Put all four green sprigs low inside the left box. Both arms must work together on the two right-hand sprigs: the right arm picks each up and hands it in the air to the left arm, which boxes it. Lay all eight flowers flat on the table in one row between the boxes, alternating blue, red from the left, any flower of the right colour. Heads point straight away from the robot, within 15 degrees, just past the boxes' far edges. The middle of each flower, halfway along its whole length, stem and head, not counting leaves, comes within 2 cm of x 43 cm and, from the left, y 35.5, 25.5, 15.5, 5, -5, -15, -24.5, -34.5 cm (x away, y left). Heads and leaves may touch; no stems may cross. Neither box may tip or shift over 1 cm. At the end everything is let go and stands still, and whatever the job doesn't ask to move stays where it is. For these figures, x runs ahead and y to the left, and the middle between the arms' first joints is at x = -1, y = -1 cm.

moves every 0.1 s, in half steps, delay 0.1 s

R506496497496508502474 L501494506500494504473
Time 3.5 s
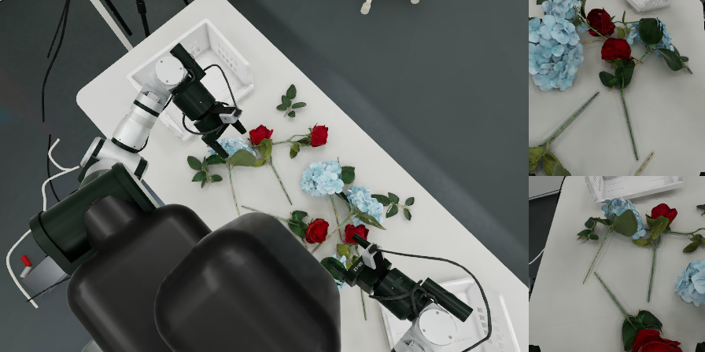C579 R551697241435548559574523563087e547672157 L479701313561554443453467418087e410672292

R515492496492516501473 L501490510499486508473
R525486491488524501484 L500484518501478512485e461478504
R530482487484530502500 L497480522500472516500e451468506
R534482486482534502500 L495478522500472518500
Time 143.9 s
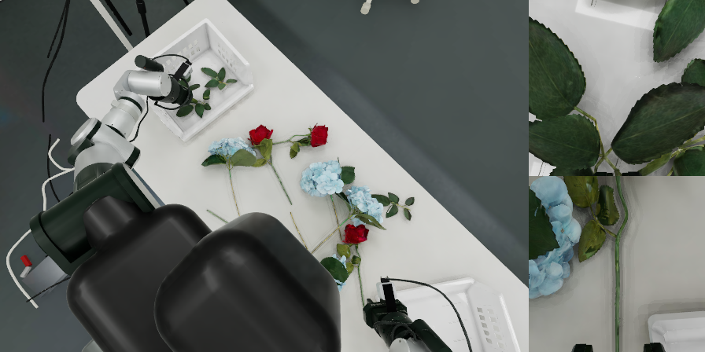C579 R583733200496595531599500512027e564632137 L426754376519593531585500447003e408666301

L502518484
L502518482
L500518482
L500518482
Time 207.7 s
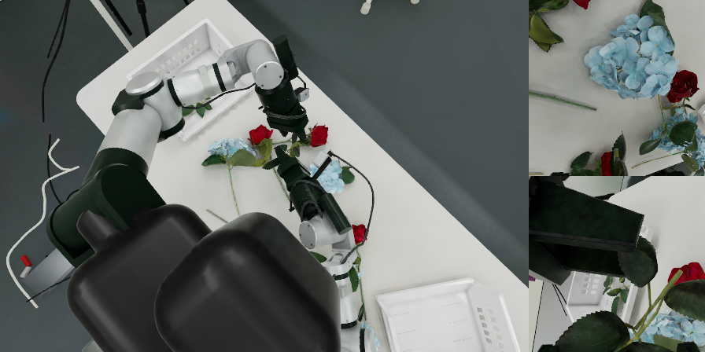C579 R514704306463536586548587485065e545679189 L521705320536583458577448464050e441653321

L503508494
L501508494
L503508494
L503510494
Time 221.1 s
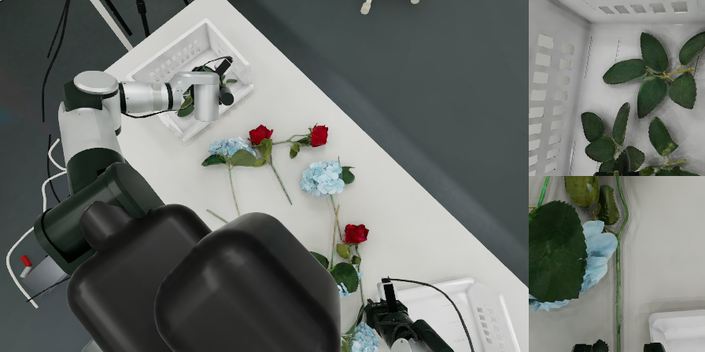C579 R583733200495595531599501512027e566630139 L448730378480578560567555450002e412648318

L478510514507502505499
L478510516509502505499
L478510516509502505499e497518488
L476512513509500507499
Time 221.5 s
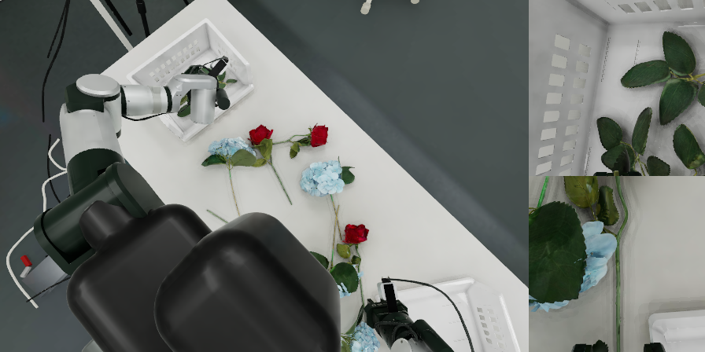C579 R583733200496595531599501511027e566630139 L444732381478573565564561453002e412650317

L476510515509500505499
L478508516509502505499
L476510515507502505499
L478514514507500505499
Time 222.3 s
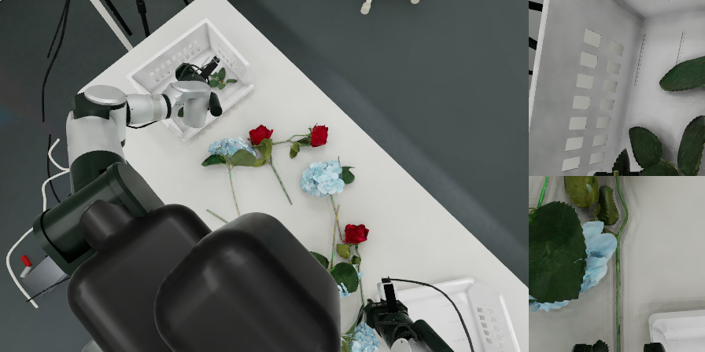C579 R583733200496595531599501511027e566630139 L434736388474562574558572461002e413655313

L489506509506500503499
L493510509504500500499
L492514513504502500499
L490518513504502502499
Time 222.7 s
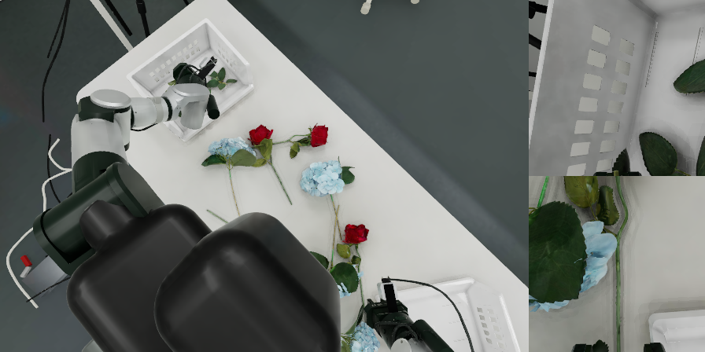C579 R583733200496595531599501511027e566630139 L431738391473558577556574464002e414657312

L492514513
L497510508
L499508508502500500499
L501512508
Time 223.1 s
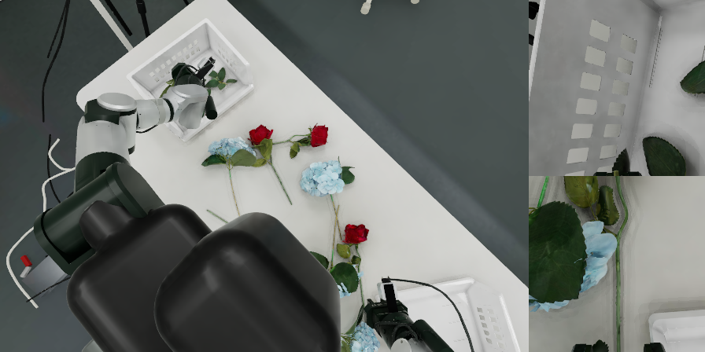C579 R583733200496595531599501511027e566630139 L429740393473556578555576465002e417660312

L501514508
L501512508
L501510506
L501508506
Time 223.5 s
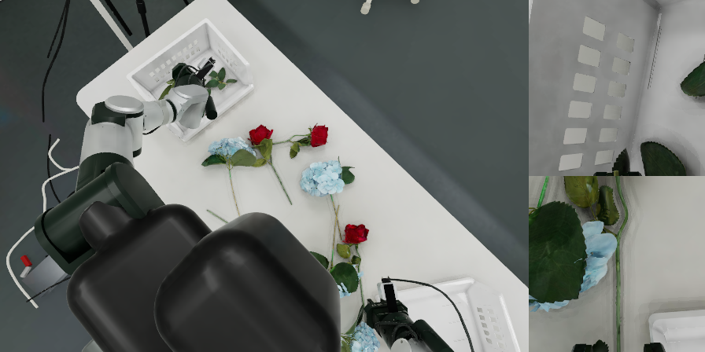C579 R583733200496595531599501511027e566630139 L429743395473556578555576465002e420662311

L501508506
L504506504
L504506502
L504506502
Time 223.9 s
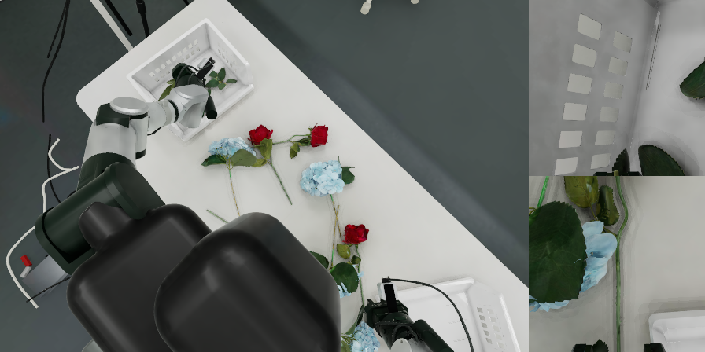C579 R583733200496595531599501511027e566630139 L428745396473556578555576465002e422663311

L504506504
L504504504
L504504504
L504506502
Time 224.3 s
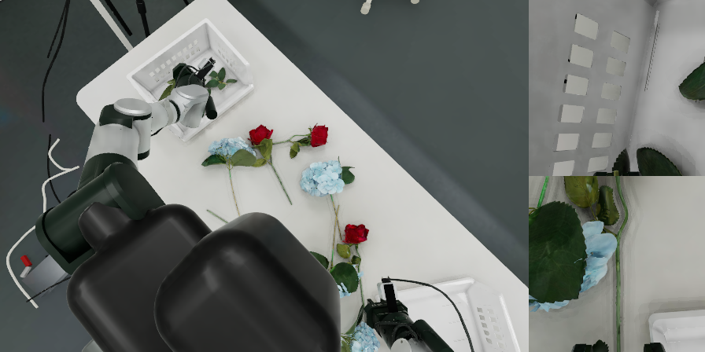C579 R583733200496595531599501511027e566630139 L428746396473556578555576465002e424664310

L504504502
L502504502
L502504504
L504506504
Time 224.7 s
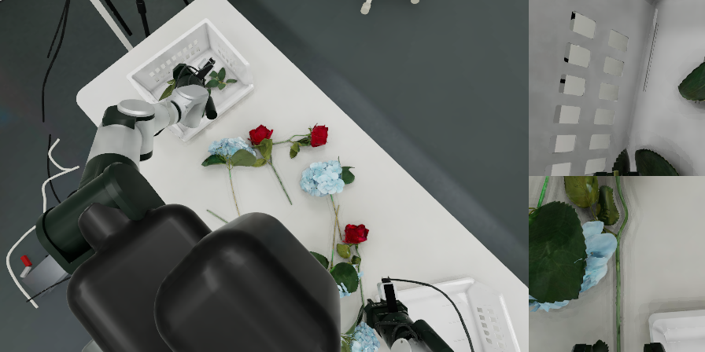C579 R583733200496595531599501511027e566630139 L428747396473556578555576465002e425664310

L504504504
L504504502
L504504502
L504504502
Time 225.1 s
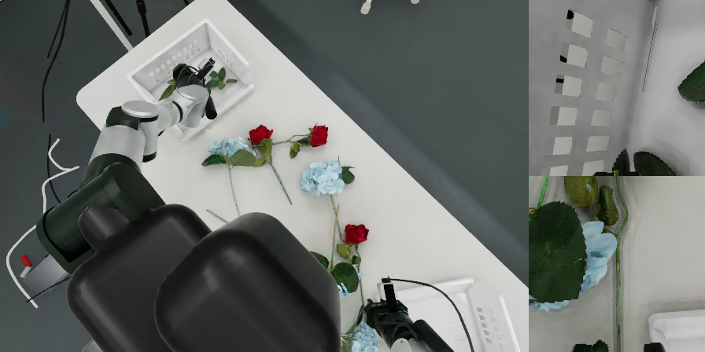C579 R583733200496595531599501511027e566630139 L428748397473556578555576465002e427665310

L504502502
L504500502
L504500500
L504500500
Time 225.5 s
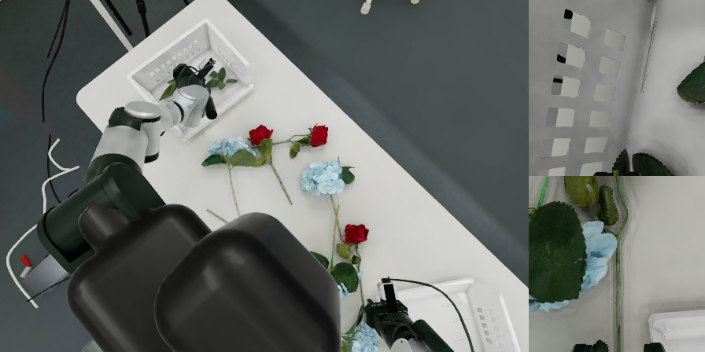C579 R583733200496595531599501511027e566630139 L428748397473556578555576465002e428666310

hold
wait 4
L500500500502500500523
L500500500502500500523
L500500500500500500516
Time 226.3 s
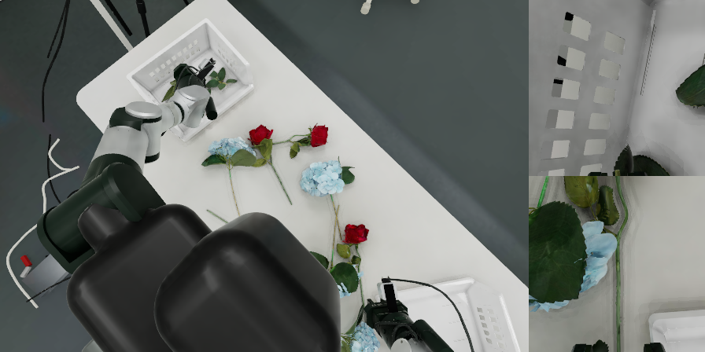C579 R583733200496595531599501511027e566630139 L428748397473555579555576466022e429666309

hold
hold
hold
hold
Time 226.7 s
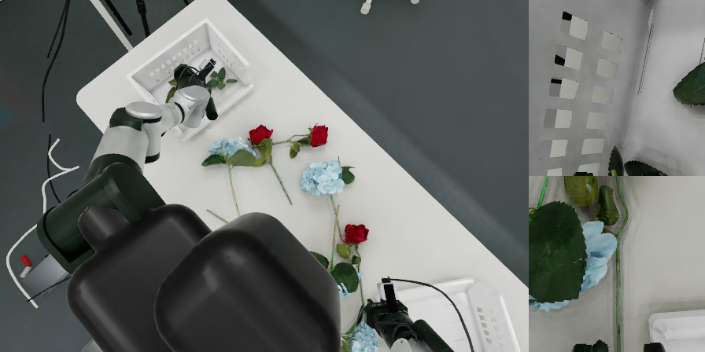C579 R583733200496595531599501511027e566630139 L428749397473555579555576465024e429666309

hold
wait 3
R497500510502498500500 L503492492
R494502519 L506484483
R491502527 L503484476
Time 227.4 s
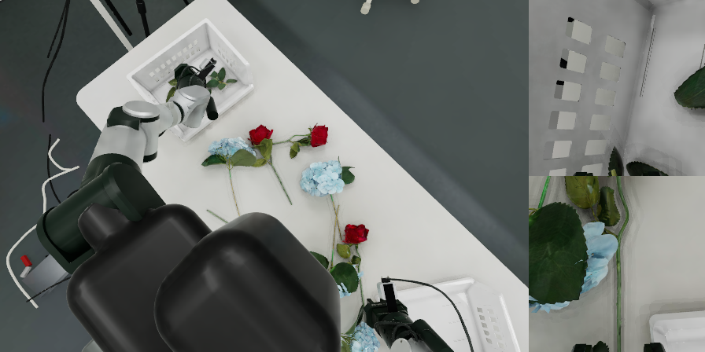C579 R583733201495595531599501511027e566630139 L429747397473555579555576466024e427665310

R491500527502496500500 L501484476
R491500529 L502484480
R493502529502496500500 L502486484
R490502531504496500500 L502486484
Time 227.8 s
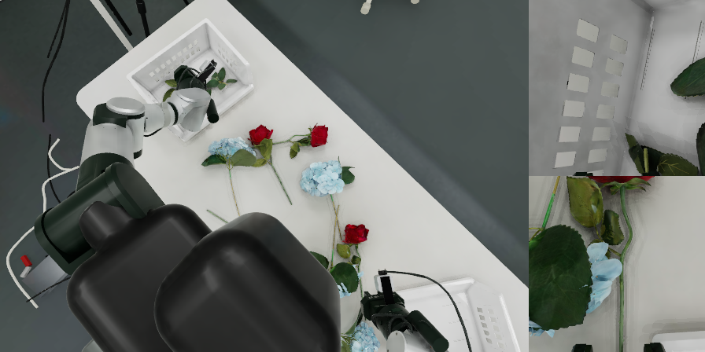C579 R582733206495594533599501513027e566634140 L430743393473555579555576466024e419662310

R491502529 L502486484498498502500
R491502529502498500500 L502486484
R492500531504496500500 L502484484
R493500525 L500488486
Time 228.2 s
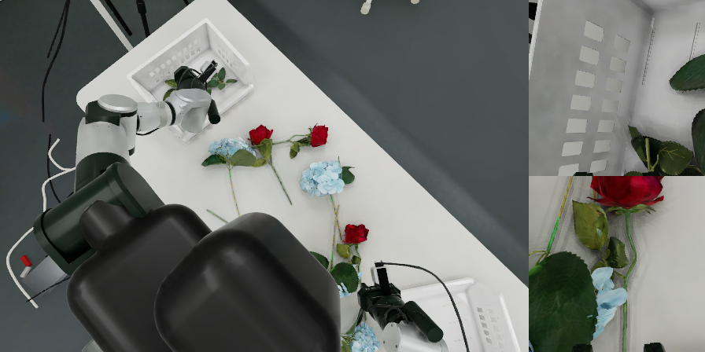C579 R580734212494593535599501514027e566637142 L431740390472555579555576466024e416660311

R493502523502498500500 L501486488496496498500
R491502527502496500500 L501482488495494495500
R491502529 L501476492496494496500
R493502529502498500500 L499478490496494496500
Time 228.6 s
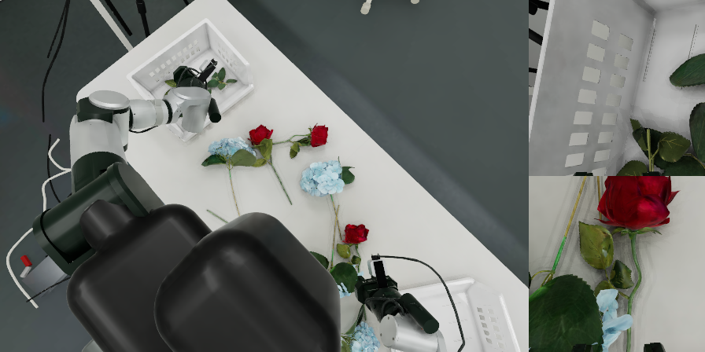C579 R578734218493593537599501516027e566641144 L432736387471558576558574466024e412656312

R493502529502496500500 L501478490496494496500
R493502527502496500500 L499478490496494496500
R493500529 L501480490495496495500
R496500518 L499488494
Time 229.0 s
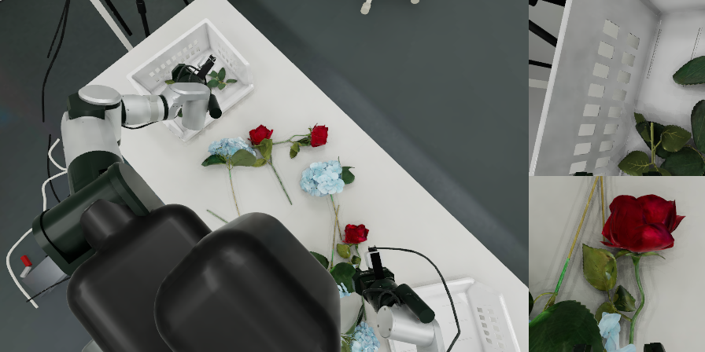C579 R576734223492592538598501517027e566644146 L433731386471561574562571466024e410653313

R496500520502498498500 L502494486496496498500
R493502523502496500500 L505498474496492496500
R491502527504496500500 L509498471495492493500
R493502527 L509498471495494493500
